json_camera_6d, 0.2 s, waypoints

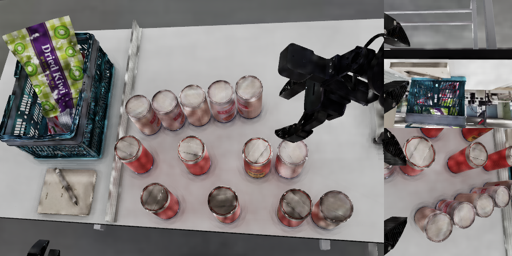R 195 -29 758, -37 25 89, 20 -92 34, 79. L -350 295 855, 12 -77 63, -13 -64 -76, 54. Camera 866, -16 -38 -91
{"right": {"position": [0.195, -0.029, 0.758], "rotation": [-0.907, -0.305, -0.291, 0.199, -0.919, 0.342], "gripper": 0.079}, "left": {"position": [-0.350, 0.295, 0.855], "rotation": [-0.985, -0.007, 0.175, -0.129, -0.641, -0.757], "gripper": 0.054}}

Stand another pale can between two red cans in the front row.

{"right": {"position": [0.187, -0.050, 0.777], "rotation": [-0.897, -0.345, -0.277, 0.248, -0.910, 0.331], "gripper": 0.085}, "left": {"position": [-0.350, 0.295, 0.856], "rotation": [-0.985, -0.008, 0.174, -0.129, -0.640, -0.758], "gripper": 0.055}}
